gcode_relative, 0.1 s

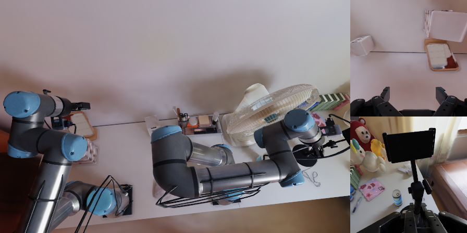R 99 -674 371, -15 -68 -72, -98 22 0, 16. L 377 366 437, 49 0 -87, -2 100 -1, 88. Camera -83 -45 1099, 49 -3 -87, -10 -99 -2

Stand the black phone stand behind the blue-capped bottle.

T1 G91 G1 X0.9 Y25.3 Z12.7 A0.4 B-0.1 C-2.0 S0.0
